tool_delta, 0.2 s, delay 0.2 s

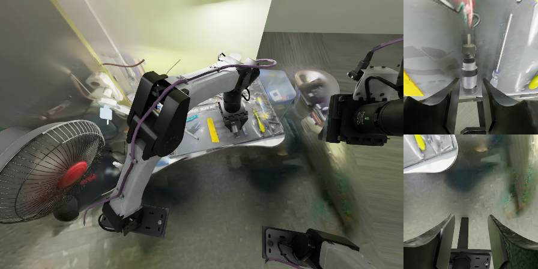R 297 381 171, 6 88 48, 99 -1 -12, 45. L 86 550 296, 9 100 1, 98 -9 20, 30. Camera 564, -7 90 44, 100 8 0

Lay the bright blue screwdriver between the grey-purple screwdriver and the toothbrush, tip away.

R500500500500500500500 L504490414491509514499
